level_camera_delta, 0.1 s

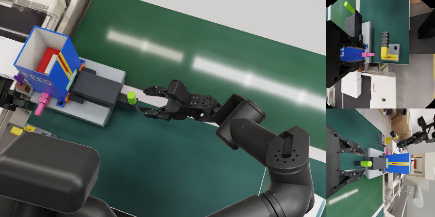R -60 1054 409, -82 50 29, 33 -1 94, 51. L -418 1018 378, 7 97 21, -94 0 33, 41. Camera 1200, 0 94 34, 100 0 0

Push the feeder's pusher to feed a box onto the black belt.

R513491496500500500501 L500500500500500500501
